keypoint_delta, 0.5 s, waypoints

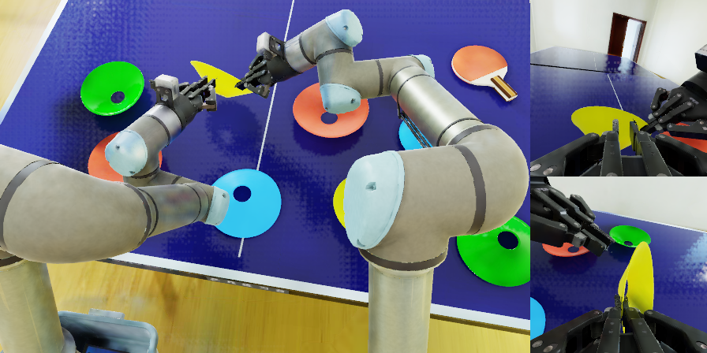R -77 860 711, -73 67 12, 6 -12 99, 3. L -154 816 678, 41 35 84, 91 -15 -38, 18. Camera 1023, -2 88 47, 100 3 0

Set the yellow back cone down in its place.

R491552478509501546497483528 L500500500504499498496501502
